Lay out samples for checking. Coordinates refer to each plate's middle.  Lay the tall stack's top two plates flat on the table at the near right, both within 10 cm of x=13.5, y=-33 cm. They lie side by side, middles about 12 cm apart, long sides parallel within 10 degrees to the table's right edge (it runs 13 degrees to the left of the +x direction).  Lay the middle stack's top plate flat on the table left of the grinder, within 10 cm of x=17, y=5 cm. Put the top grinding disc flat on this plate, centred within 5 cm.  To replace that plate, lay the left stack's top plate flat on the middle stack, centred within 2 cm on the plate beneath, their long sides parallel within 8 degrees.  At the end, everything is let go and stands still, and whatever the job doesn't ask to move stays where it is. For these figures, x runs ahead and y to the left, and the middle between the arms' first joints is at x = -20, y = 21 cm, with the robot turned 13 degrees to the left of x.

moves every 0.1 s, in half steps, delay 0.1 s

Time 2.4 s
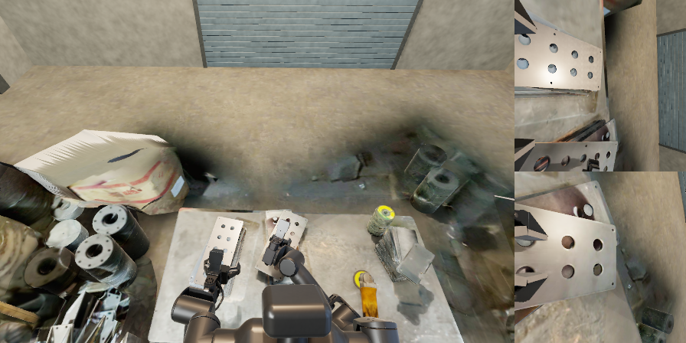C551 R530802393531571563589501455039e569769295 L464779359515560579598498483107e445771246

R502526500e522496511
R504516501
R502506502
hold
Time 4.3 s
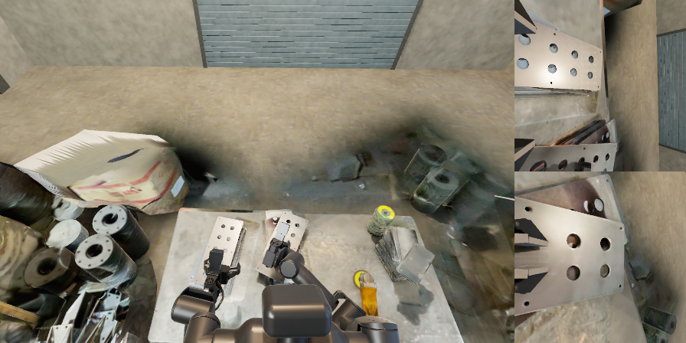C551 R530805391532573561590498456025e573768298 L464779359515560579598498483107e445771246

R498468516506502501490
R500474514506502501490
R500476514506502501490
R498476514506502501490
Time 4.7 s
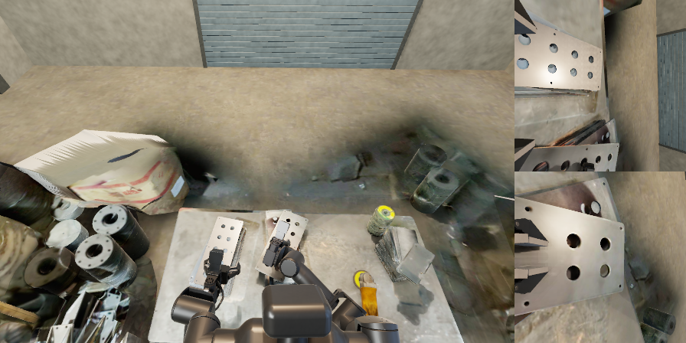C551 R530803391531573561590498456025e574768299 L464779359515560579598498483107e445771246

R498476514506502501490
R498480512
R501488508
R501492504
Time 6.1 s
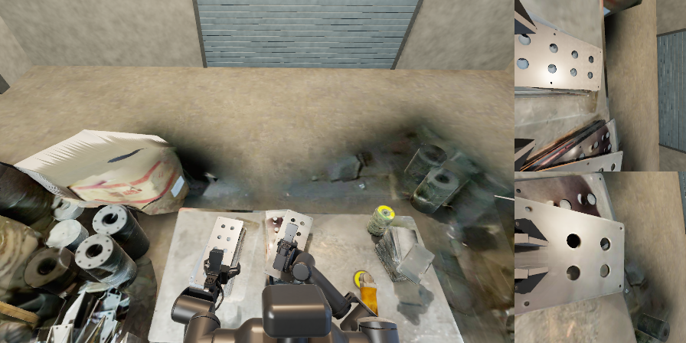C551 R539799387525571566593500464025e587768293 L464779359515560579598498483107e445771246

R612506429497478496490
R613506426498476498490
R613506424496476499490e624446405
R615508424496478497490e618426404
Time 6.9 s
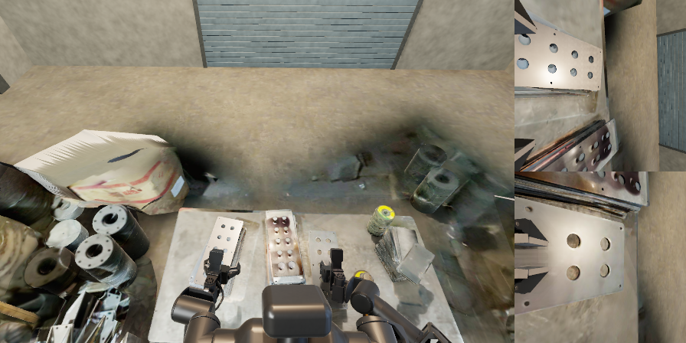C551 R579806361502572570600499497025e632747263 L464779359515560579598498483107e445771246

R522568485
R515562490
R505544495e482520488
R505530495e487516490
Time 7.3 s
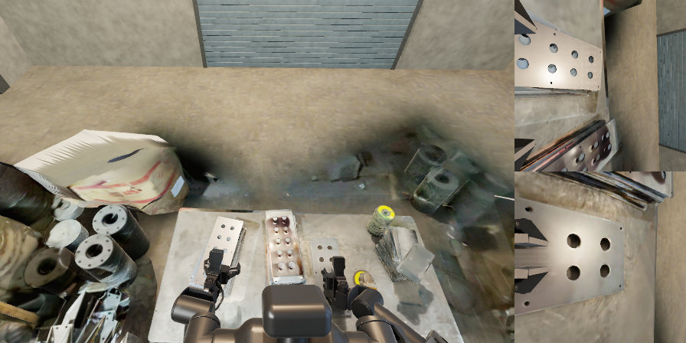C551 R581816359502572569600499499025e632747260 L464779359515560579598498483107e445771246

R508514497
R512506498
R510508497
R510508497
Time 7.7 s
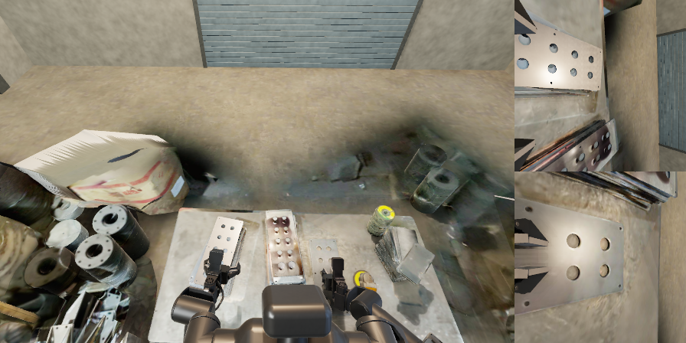C551 R580818360501572569600499499025e630749259 L464779359515560579598498483107e445771246

R510506497
R507506495
R505506495
R503506496
R503506496
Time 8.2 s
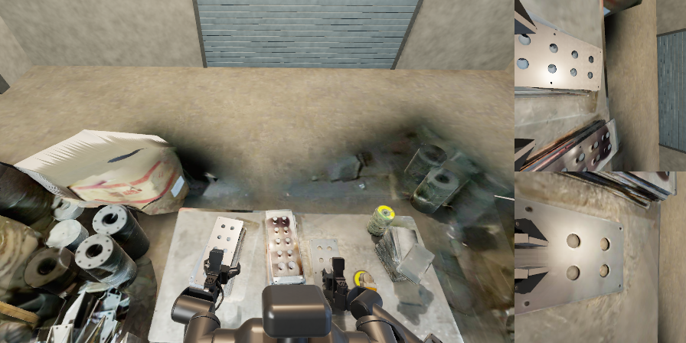C551 R581818360502572569600499498025e630749259 L464779359515560579598498483107e445771246

R503506496
R501506496498500498514
R501506496498500500514
R499504496498500500512
R496502497
R496502497
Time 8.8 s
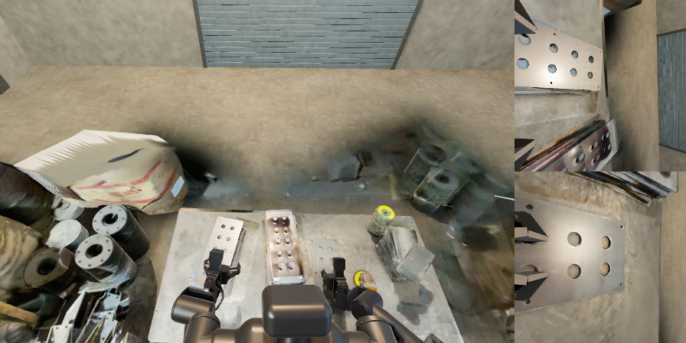C551 R582819360503572569600499497037e631748259 L464779359515560579598498483107e445771246

R496502499
R498500498
R498484498
R498468500
R518436514500504500500
R532412526498508500500
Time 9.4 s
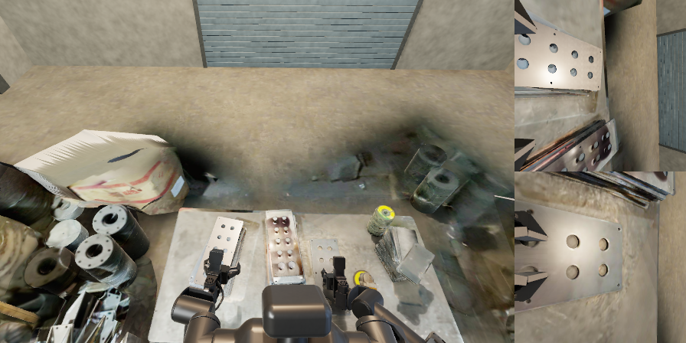C551 R582815359502573568600500497037e632747260 L464779359515560579598498483107e445771246

R550386544498512500500
R559374553496516501500
R571372563496518501540e522466543
R574378569498516500540e517468548
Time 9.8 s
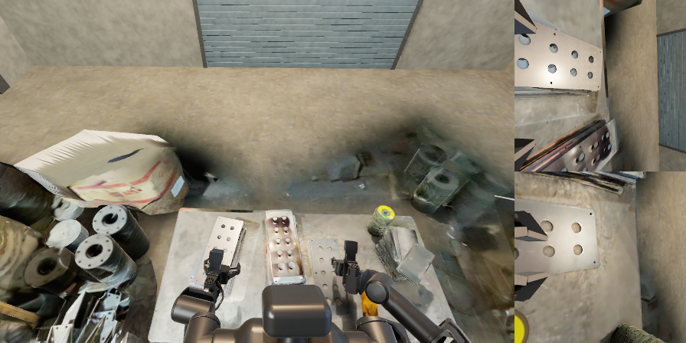C551 R591794365507578562599501487043e638738266 L464779359515560579598498483107e445771246

R589392577498518500540
R598404582496520501532
R609426588494520501521
R611444592494520501510
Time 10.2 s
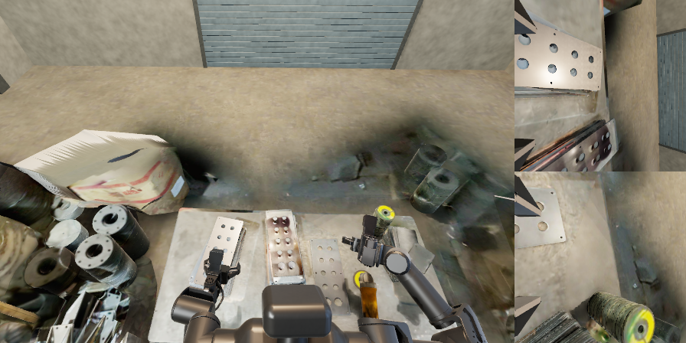C551 R608775380514581557597501475093e640732277 L464779359515560579598498483107e445771246

R613466594494520501500
R611480594494518503500
R604490587494518503500
R595490580494516503500
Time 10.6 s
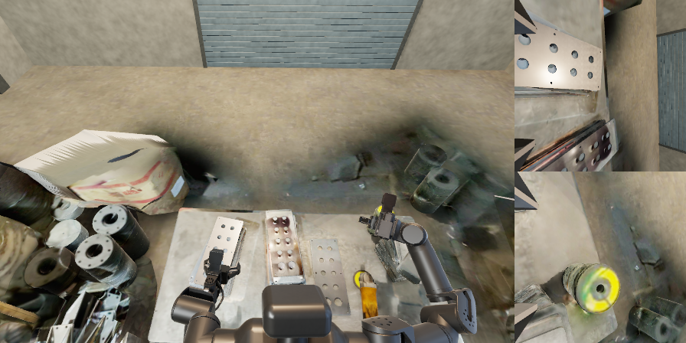C551 R631770397520584550593500463099e637729293 L464779359515560579598498483107e445771246

R575492567497512504500
R562490554496512503500
R541492537498508502500
R524492525500504502500
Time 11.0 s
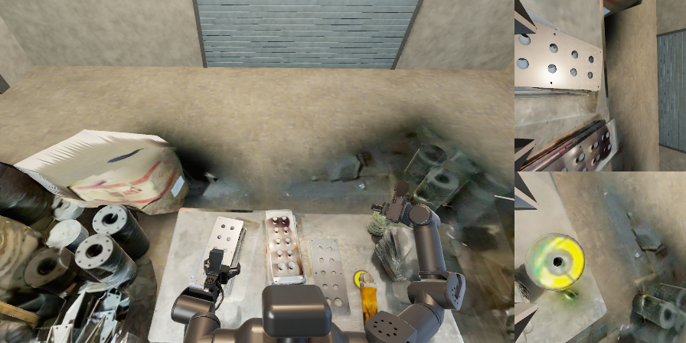C551 R647770410522586545589500455099e631723308 L464779359515560579598498483107e445771246

R515496510
R503498504
hold
hold
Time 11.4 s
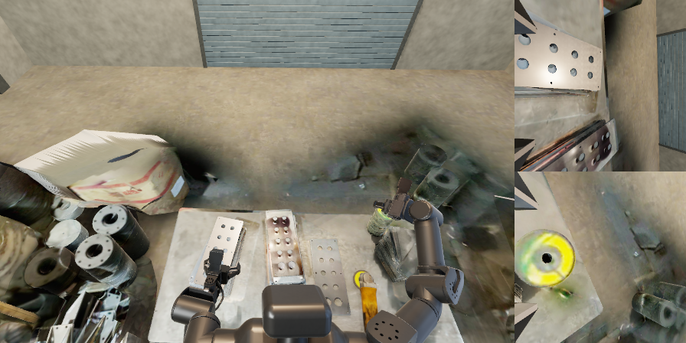C551 R649769412523586545589500454099e629721311 L464779359515560579598498483107e445771246

hold
R508510511
R515520520
R516528526
R518534530498502500500
R513534520
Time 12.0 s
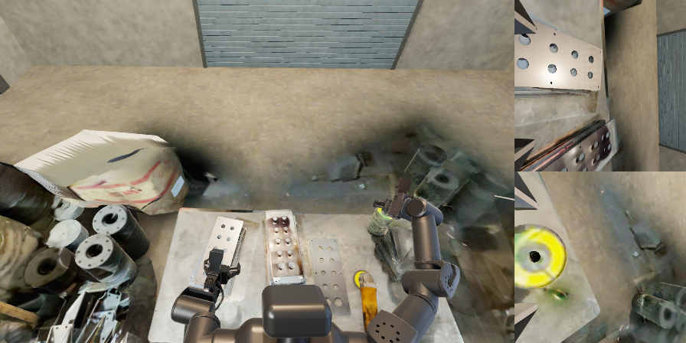C551 R652776417523587544589500454099e626719316 L464779359515560579598498483107e445771246

R506528511
R504520503
R500516500
R502508500
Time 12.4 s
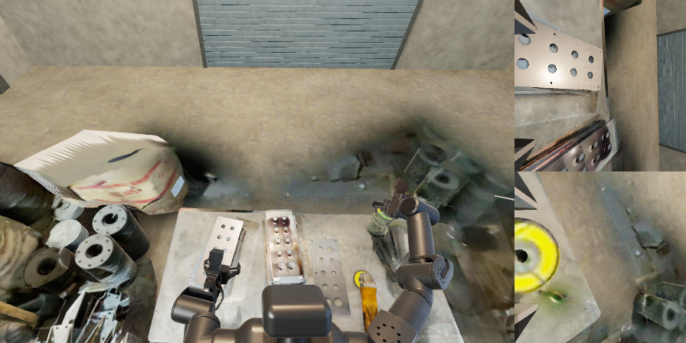C551 R653779418523587544589500454099e623718319 L464779359515560579598498483107e445771246

R502506500
hold
hold
hold
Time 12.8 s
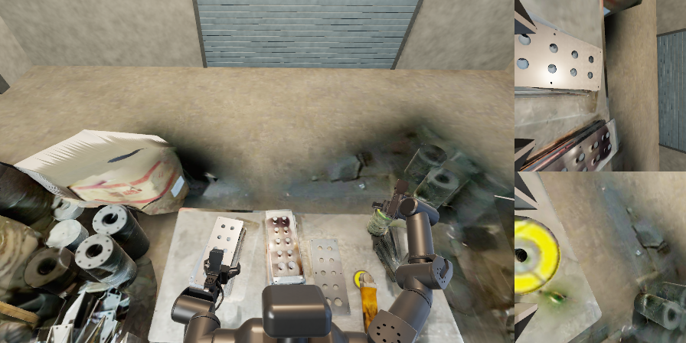C551 R653780418523587544589500454099e623718319 L464779359515560579598498483107e445771246

hold
R500498500502500500475
R500500500502500500475
R502500498500502500481
R502500498500502500488
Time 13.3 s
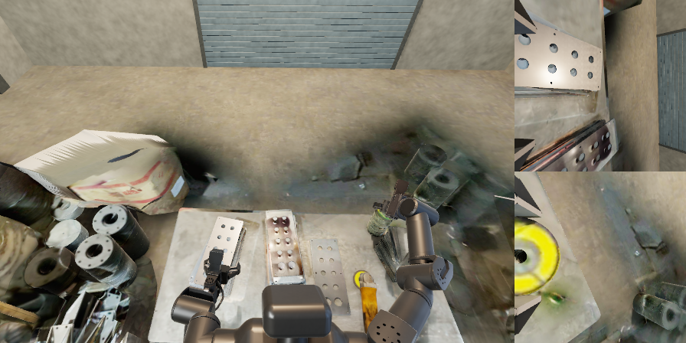C551 R653780418523587544589500454087e623719319 L464779359515560579598498483107e445771246

R500500500500500500488
R498500500500500500488
R500494500
R500488500
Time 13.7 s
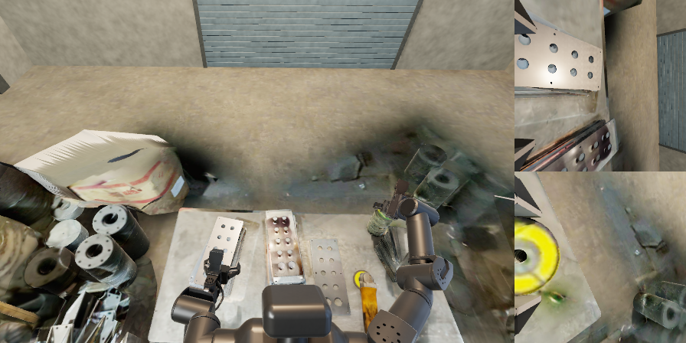C551 R653780418524587544588500453087e624718319 L464779359515560579598498483107e445771246

R498472500
R498458502
R501460504
R501466504
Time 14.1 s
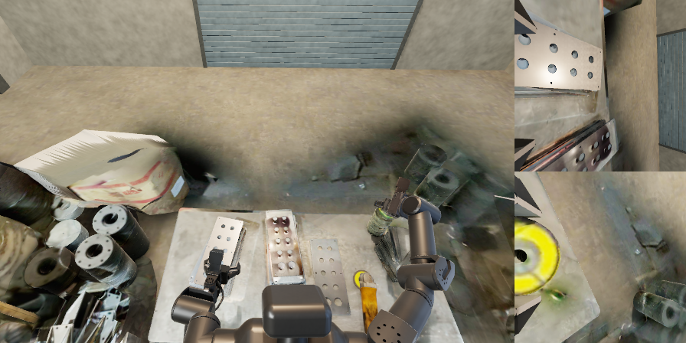C551 R653776418524587543588499453087e624717319 L464779359515560579598498483107e445771246

R501480504
R503488504
R502496502
hold
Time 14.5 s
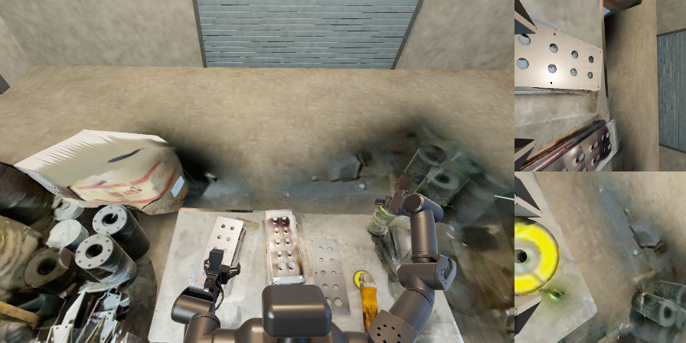C551 R653773418523587544588500453087e625717318 L464779359515560579598498483107e445771246

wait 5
R486500488
R471500478500498500490
R446504455
R425504437500494500490
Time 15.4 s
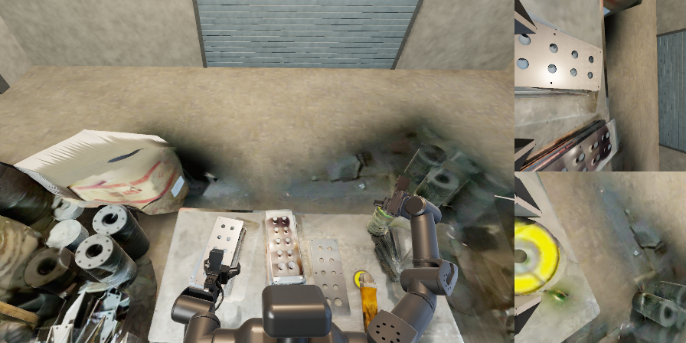C551 R647771413524587544588500453087e628722312 L464779359515560579598498483107e445771246

R407508422500492500490
R398508413500494500490
R393522409500492500490
R393532409500492500490
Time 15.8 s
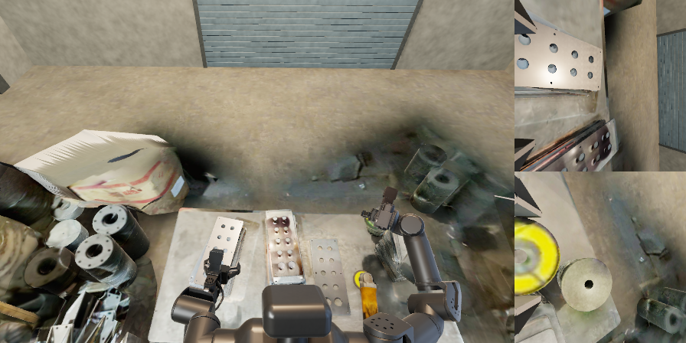C551 R629772400522586545590500457087e632733299 L464779359515560579598498483107e445771246

R398552413498492500490
R400566416498492500490
R407582422498494500490e500528439
R409592425498494502490e497528446
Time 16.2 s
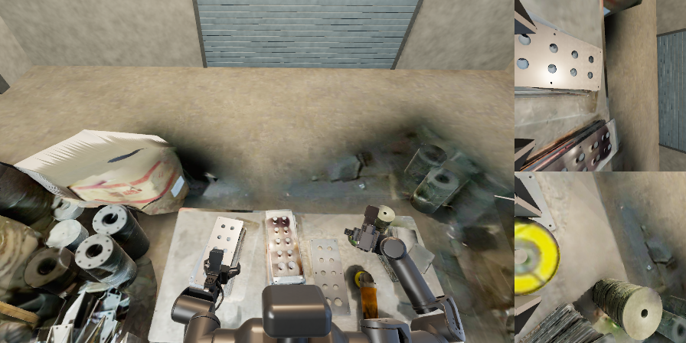C551 R609782383520586547592500460087e633742285 L464779359515560579598498483107e445771246

R418598426498492498490
R416598428496492501490
R425592437496494503490
R436584446
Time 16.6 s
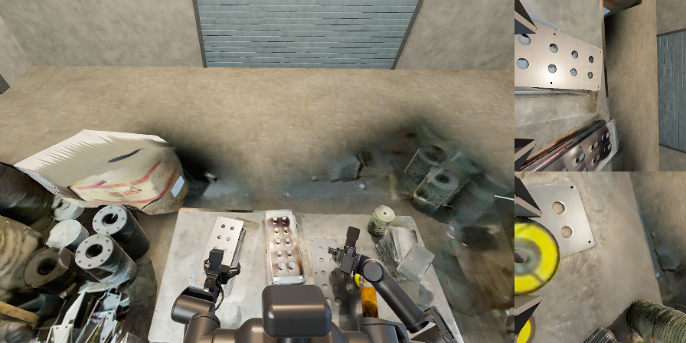C551 R593800371519586547593499464087e630748276 L464779359515560579598498483107e445771246

R450576456498496502490
R459570465
R477558477
R483552482
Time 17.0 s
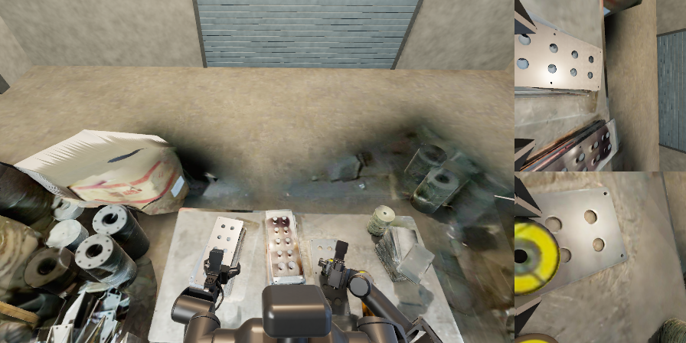C551 R584815364517586548594500466087e625754271 L464779359515560579598498483107e445771246

R490536489
R493524493
R496512497
R498504498
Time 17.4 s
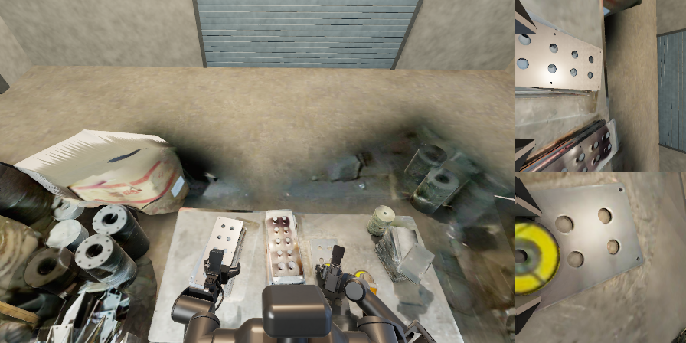C551 R583821362517586547594500466087e623757269 L464779359515560579598498483107e445771246

hold
hold
R500502498500500500514
R500502498500500500513
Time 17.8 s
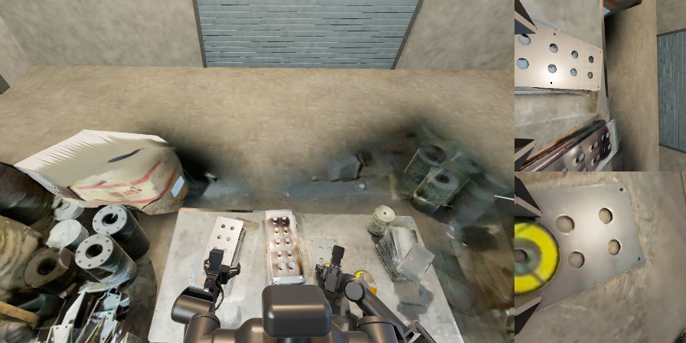C551 R583821362517586547594500466088e623757269 L464779359515560579598498483107e445771246

R500502498498500500511
hold
hold
hold
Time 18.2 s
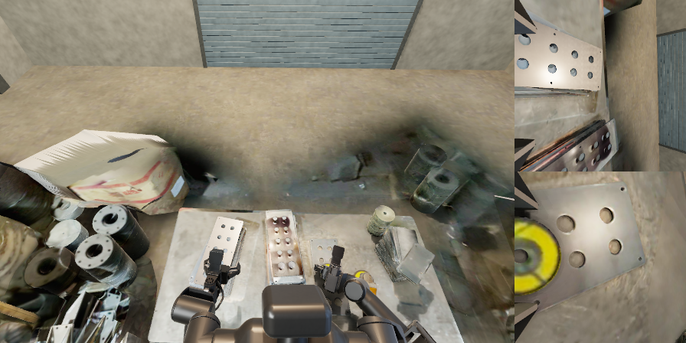C551 R583821362517587547594500466099e623757269 L464779359515560579598498483107e445771246

hold
R500484500
R500468500
R510432503502504502500
R522404499502508502500
R534380497500512500500
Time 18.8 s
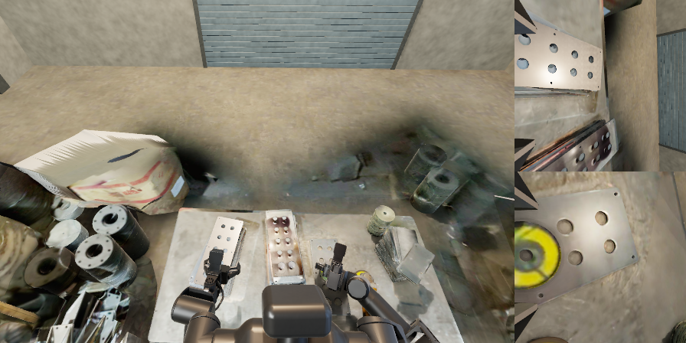C551 R583812361517587545593500464099e625754270 L464779359515560579598498483107e445771246

R540368497500516500500
R550362499502516502500
R558366496502516502500
R581380489502520500500e594340506
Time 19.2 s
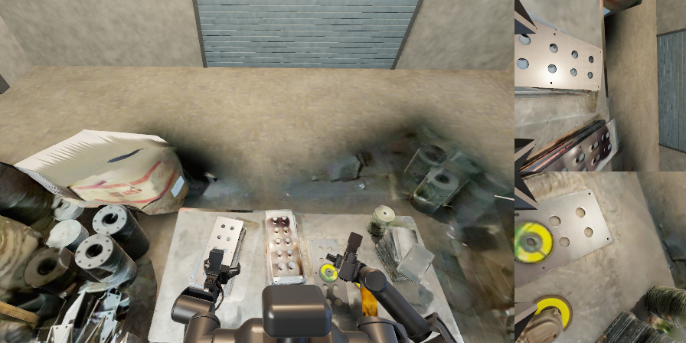C551 R592787359520589541589501454099e633744270 L464779359515560579598498483107e445771246

R599392485499520496500e581316485
R614424477497518496500
R628446473498518498500
R646476460496520503500e484538407
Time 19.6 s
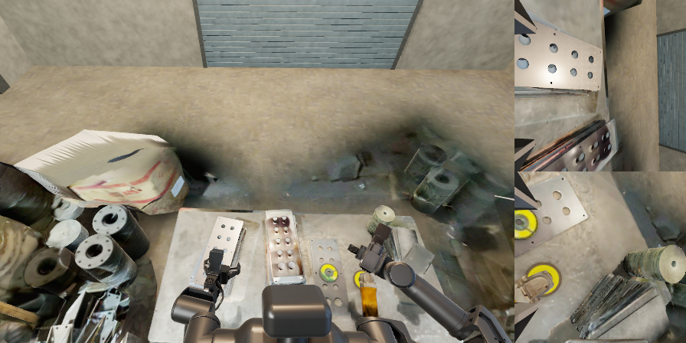C551 R610768356525589538582501443099e646719266 L464779359515560579598498483107e445771246

R655488465498524502500
R637496468496520501500
R619498472498518502500
R596498479500514502500e502476471
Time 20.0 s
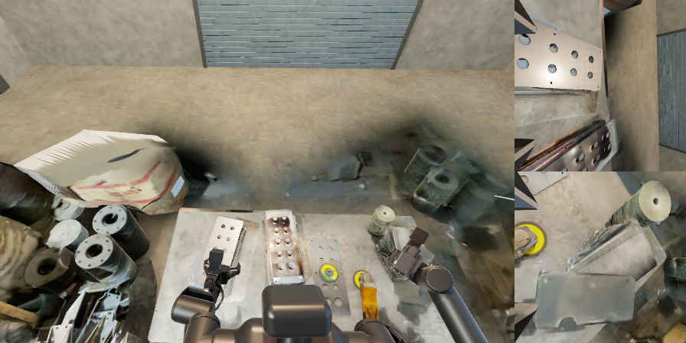C551 R639766349529590532574500433099e643725252 L464779359515560579598498483107e445771246

R578500481498510500500e507462479
R556500484496506499500
R537500491498506500500
R516498498
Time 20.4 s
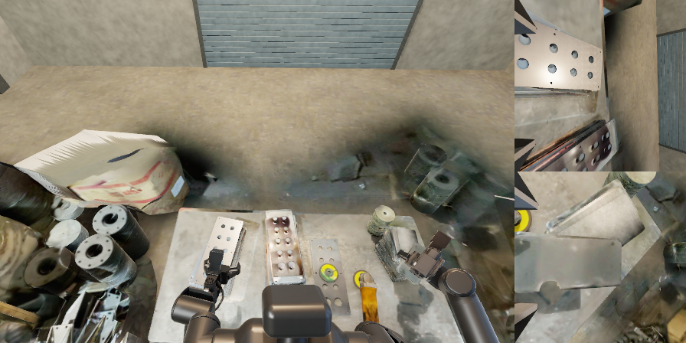C551 R653766345530591529569500428099e644721248 L464779359515560579598498483107e445771246

R504498499e503486496
Re503486496
hold
hold
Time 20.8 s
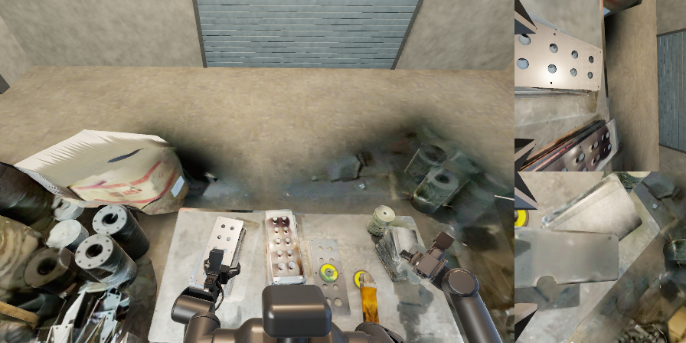C551 R655766345531591529568500427099e644719248 L464779359515560579598498483107e445771246

R498498502
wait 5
R507504507
R514506512
R531516522
R542524531
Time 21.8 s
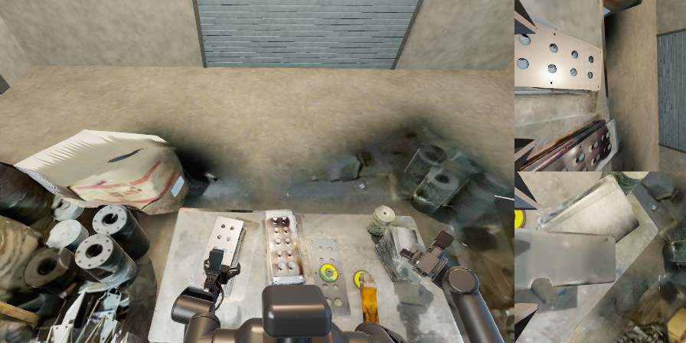C551 R656766348530591530569501428099e645718250 L464779359515560579598498483107e445771246

R542526531500498500500e512466531
R540528527e512468531
R535530518
R526532513
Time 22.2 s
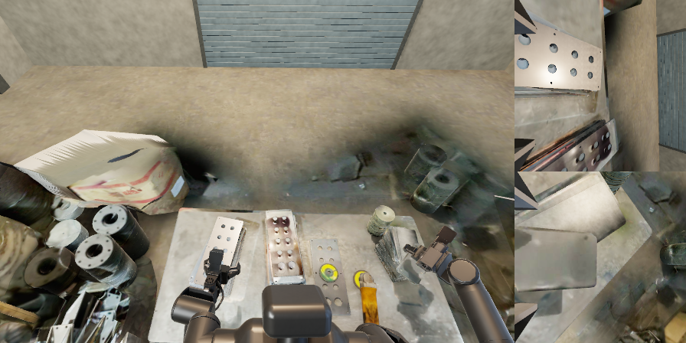C551 R664771354529590531570502429099e647713256 L464779359515560579598498483107e445771246

R515532504
R508530499
R503524496
R503516496
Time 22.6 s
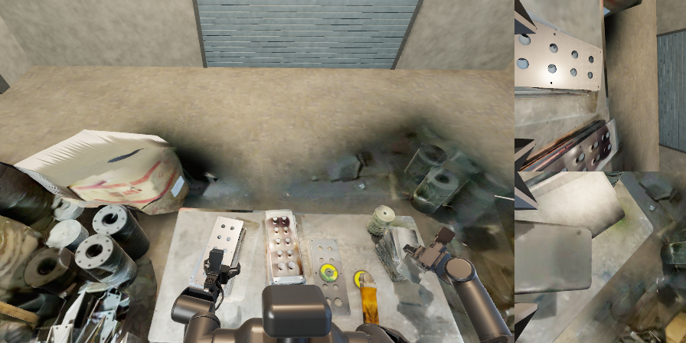C551 R666776356529591531570501428099e647711258 L464779359515560579598498483107e445771246

R504510497
R504506497
R504504497
R504504497
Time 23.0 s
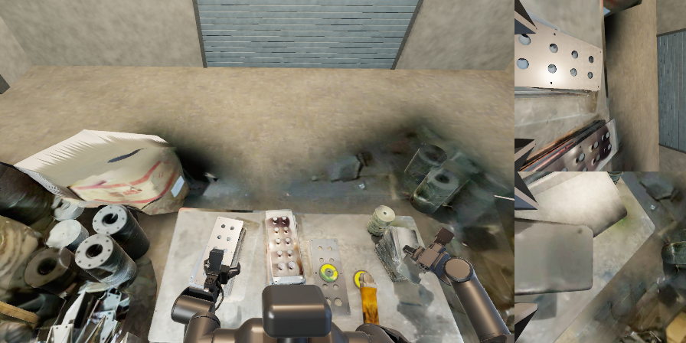C551 R666778356529591530570501428099e647711258 L464779359515560579598498483107e445771246

R502502498
R502502498
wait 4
R500500498498500500470
R500500500498500500470
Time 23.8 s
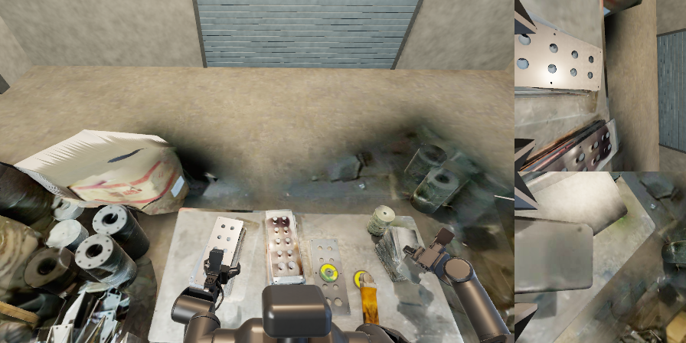C551 R667778356530591530570501428096e647711258 L464779359515560579598498483107e445771246

R498500500500500500477
R500500500500500500487
R500500500500500500487
R498500500500500500487
R498494500
R500488500
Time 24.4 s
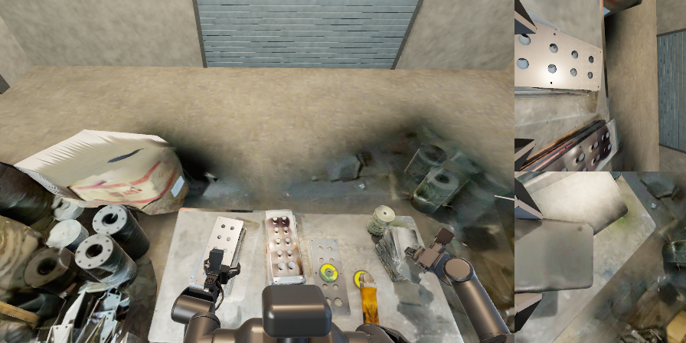C551 R667778355530591529570500428083e648711259 L464779359515560579598498483107e445771246

R500476502
R501462504
R501460508
R501466510
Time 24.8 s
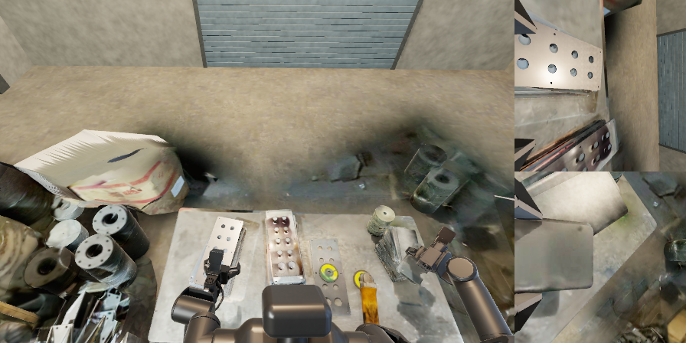C551 R666774354530591528570499428083e647711258 L464779359515560579598498483107e445771246

R501478508
R503486508
R503490506
R501490506
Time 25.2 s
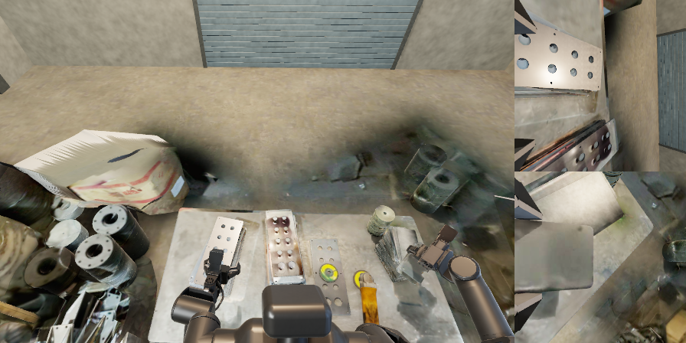C551 R666772355530591528570500428083e647711258 L464779359515560579598498483107e445771246

R501490506
R501490506
R501494504
R500496502
hold
